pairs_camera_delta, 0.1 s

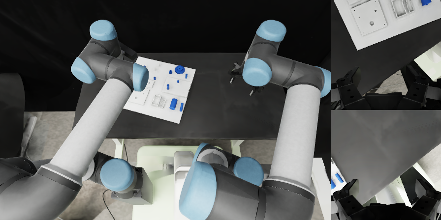R 317 -96 848, 2 47 88, 74 58 -33, 85. L -190 -116 883, 1 45 89, 79 55 -29, 67. Camera 1025, -2 -46 -89

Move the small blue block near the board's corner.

R: position x=+0 y=+0 z=+0 | L: position x=+11 y=-38 z=+60 rotation rx=-0.2 ry=-2.1 rz=-4.1 grip=-40
